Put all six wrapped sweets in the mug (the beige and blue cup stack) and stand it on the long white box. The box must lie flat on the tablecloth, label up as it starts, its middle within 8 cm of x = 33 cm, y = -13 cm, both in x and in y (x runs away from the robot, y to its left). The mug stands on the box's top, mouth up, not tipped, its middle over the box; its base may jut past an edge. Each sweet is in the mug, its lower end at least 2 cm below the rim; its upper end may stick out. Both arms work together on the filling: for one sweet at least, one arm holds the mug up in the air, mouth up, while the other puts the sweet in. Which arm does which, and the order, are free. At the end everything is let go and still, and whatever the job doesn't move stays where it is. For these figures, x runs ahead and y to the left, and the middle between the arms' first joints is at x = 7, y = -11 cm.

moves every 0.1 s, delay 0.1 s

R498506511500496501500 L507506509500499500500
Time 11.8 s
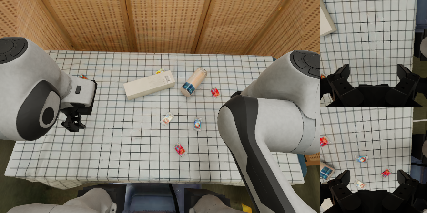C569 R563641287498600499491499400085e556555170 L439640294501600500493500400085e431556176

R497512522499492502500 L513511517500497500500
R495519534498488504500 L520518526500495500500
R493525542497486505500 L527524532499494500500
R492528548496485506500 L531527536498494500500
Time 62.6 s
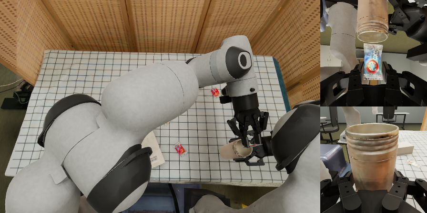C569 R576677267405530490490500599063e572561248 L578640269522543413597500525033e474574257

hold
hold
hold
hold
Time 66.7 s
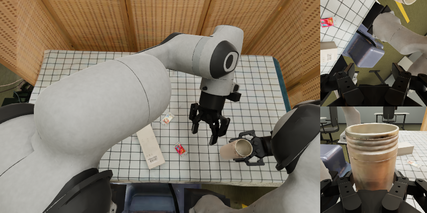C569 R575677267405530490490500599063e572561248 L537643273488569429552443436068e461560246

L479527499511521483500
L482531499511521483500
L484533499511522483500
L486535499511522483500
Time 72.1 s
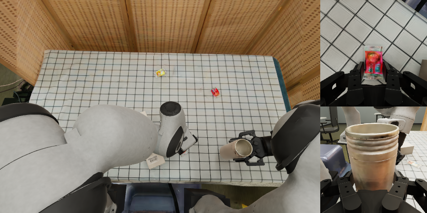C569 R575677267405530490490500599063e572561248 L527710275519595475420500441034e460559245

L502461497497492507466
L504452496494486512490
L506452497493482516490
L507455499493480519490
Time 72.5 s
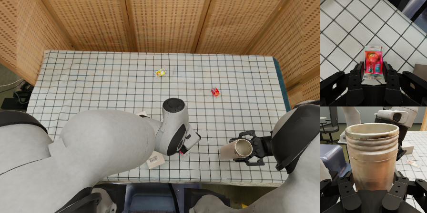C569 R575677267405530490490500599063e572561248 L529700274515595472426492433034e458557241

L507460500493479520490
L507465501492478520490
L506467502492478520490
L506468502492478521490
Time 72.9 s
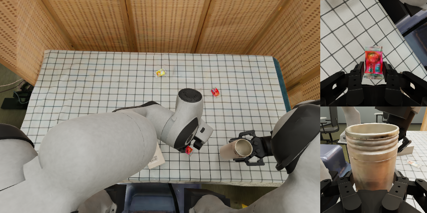C569 R575677267405530490490500599063e572561248 L532689272507594466443476421034e456555237

L506468503492479521490
L506468503492479522490
L507469504492479522490
L508470505493478522490
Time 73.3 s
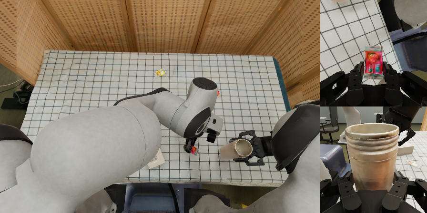C569 R575677267405530490490500599063e572561248 L535679271499591458466461415034e457555237

L508472506493478522490
L508473506492479522490
L508473506492479523490
L509472506492479523490
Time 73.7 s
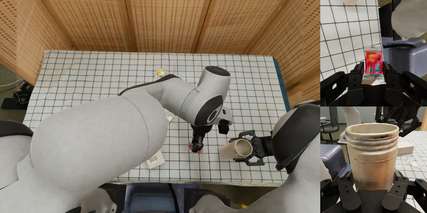C569 R575677267405530490490500599063e572561248 L538670271494586450491450414033e459556239

L510472506492479523490
L511471505492478522490
L511471505491478522490
L512470504491478522490
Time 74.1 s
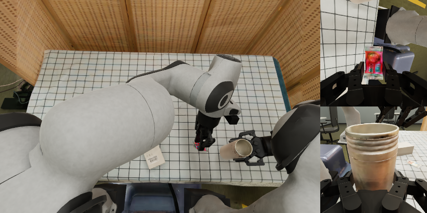C569 R575677267405530490490500599063e572561248 L541661271490581442518444419033e461558243

L511469504491478522490
L512469504491478522490
L512469503491478522490
L512469503491478522490
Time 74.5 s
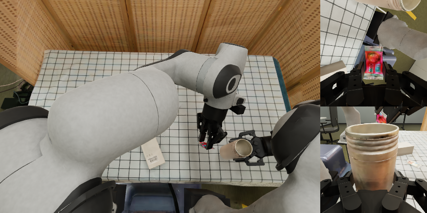C569 R575677267405530490490500599063e572561248 L544652271490573433543442431033e463561246

L511469503491479523490
L511469503491479523490
L511469503491479523490
L512470504491479523490
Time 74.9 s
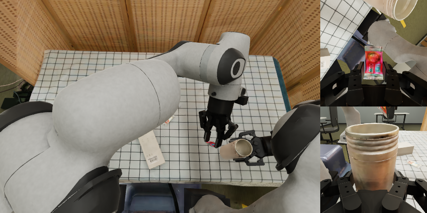C569 R575677267405530490490500599063e572561248 L548643270494565424566446448033e465563249

L513473503492479523490
L514476503492479523490
L517480502491480523490
L519484501491480523490
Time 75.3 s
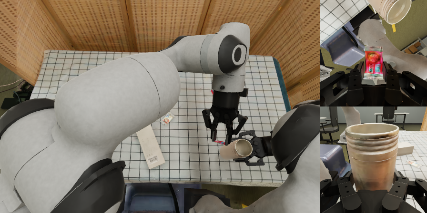C569 R575677267405530490490500600063e572561248 L553635270501558419583455468033e466565251

L523491500491480523490
L526496499491480523490
L530502499491480523490
L534508499491480522490
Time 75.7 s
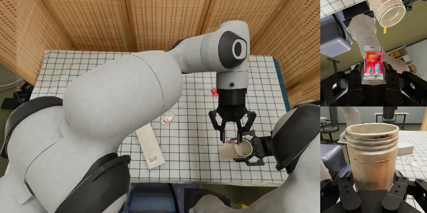C569 R575677267405530490490500600063e572561248 L560632269508550414594468490033e468567253

L536513500492481521490
L533516501494483519490
L529515501495486517490
L521511502497490514490
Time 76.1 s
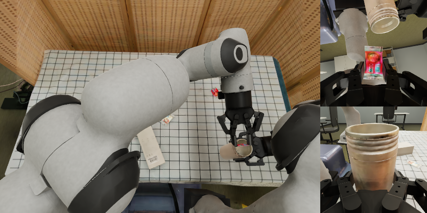C569 R575677267405530490490500600063e572561248 L570636268516545412598483509033e470570255

L518509503498492512490
L515507503498493511490
L514506503499493510490
L513507503499494510490
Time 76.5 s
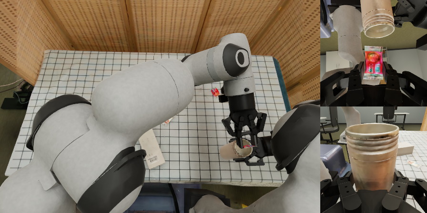C569 R575677267405530490490500600063e572561248 L574637267519543412598490517033e472571255

L512507503499494509490
L512507502499495509490
L512507502499495509490
L510506502499496508490
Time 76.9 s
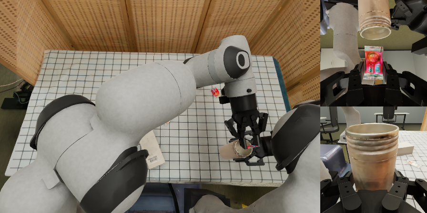C569 R575677267405530490490500600063e572561248 L577639267522543412597494521033e473572256

L507505503500497507490
L505504503500498506490
L504504503501499505490
L503503503501499505490
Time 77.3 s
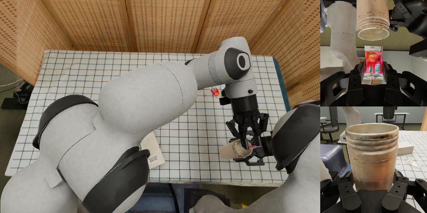C569 R575677267405530490490500600063e572561248 L578639267523542412597496523033e474573256

L503503503501499505490
L503503502501499504490
L502502502500500503490
hold
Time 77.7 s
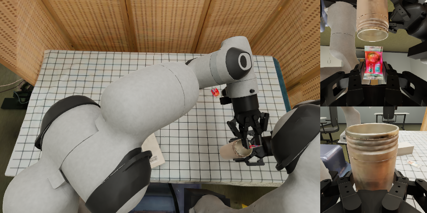C569 R575677267405530490490500600063e572561248 L579640268523544413597499525033e475573256

hold
L497500500
L496499500
L496499499
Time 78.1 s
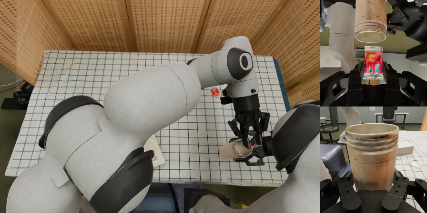C569 R575677267405530490490500600063e572561248 L579640268522544413597500525033e475574256

L496498499
L497499499
L497499499
L498500500
L498500500
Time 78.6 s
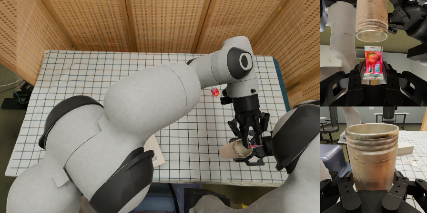C569 R575677267405530490490500600063e572561248 L579640268522543412597500524033e475574256

hold
L498506500
L498511499
L498515499
L499519499
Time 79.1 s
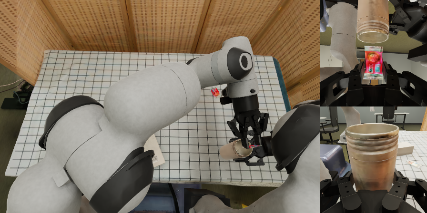C569 R575677267405530490490500600063e572561248 L578641268521544413597501524033e476574256

L499522499
L500523499
L501523500
L502523500502499498490
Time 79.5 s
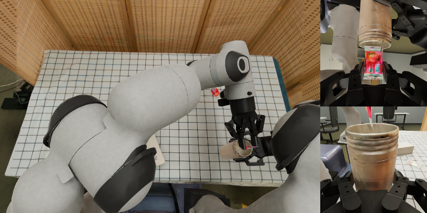C569 R575677267405530490490500600063e572561248 L578646267520542412597502523033e476576257

L503519500502499498490
L503514500502499498490
L503510500503499498535
L503507500503499498535
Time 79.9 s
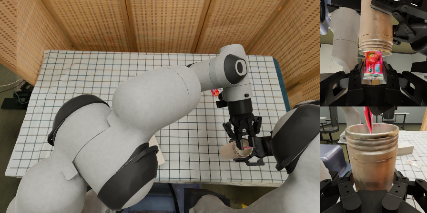C569 R575677267405530490490500600063e572561248 L577649268520542411597503523033e477577258

L503505500503499497535
L503504499503499497528
L501490499503499498519
L498477500503500498511
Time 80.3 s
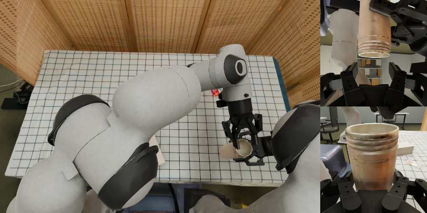C569 R575677267405530490490500600063e572561248 L578649268520543412597501523065e477576257

L487474506508502497500
L475474512513505497500
L463482518517508496500
L455488520518509496500
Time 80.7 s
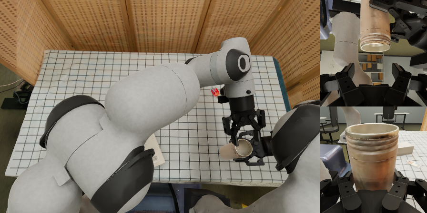C569 R575677267405530490490500600063e572561248 L574643272518552416598497519068e474573255

L452496520519510495500
L450501518519510495500
L452509516519511495500
L455514515521511494500
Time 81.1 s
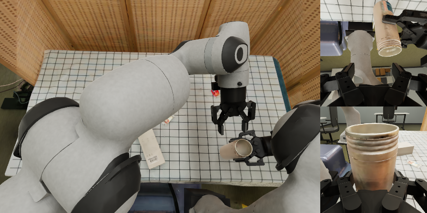C569 R575677267405530490490500600063e572561248 L562643280512566426599491507068e469567251

L459521514521511494500
L460525512522510494500
L462530511521510494500
L463532510521510494500
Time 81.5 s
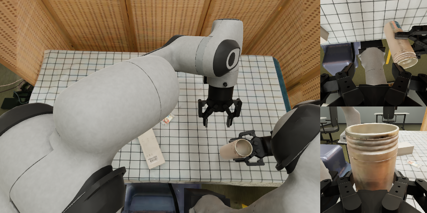C569 R575677267405530490490500600063e572561248 L551649287508580440599486494068e464562247

L464534508521511494500
L464535508521511494500
L465536507521511494500
L465535507521511495500
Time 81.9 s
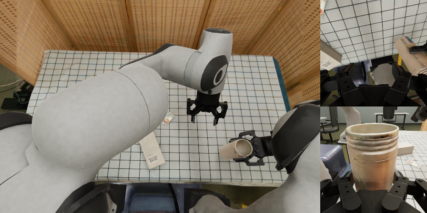C569 R575677267405530490490500600063e572561248 L543660292506590456597483480068e460558242

L465535507521511495500
L465534507521511495500
L465534507521511494500
L464534507520511495500
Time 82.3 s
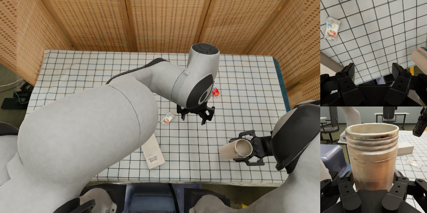C569 R575677267405530490490500600063e572561248 L535671297507596474593484467068e457555238

L464534507520511495500
L464533508521511495500
L465533508521511495500
L465532508521511495500
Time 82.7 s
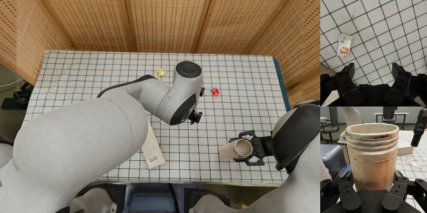C569 R575677267405530490490500600063e572561248 L527682302510599493588488455068e454554236

L465532508520511495500
L465532508520510495500
L466534509519510496500
L469536509517509496500
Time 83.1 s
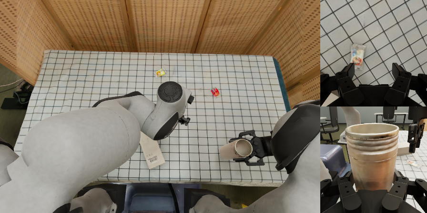C569 R575677267405530490490500600063e572561248 L519691306515598511583494444068e454554237

L477529506512507497500
L482529504509505498500
L487526504507504499500
L490523504507503499500
